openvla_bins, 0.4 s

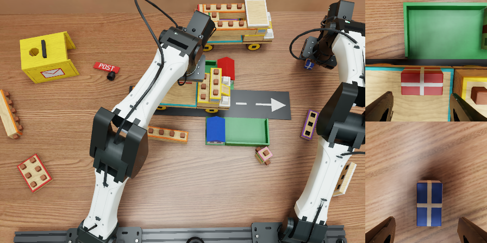R 420 -201 989, 10 7 99, 93 35 -12, 58. L 7 -136 876, 1 7 100, 100 5 -1, 54. Camera 908, 1 -34 -94

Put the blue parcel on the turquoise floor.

129 129 136 127 128 128 156 128 128 128 128 128 128 144
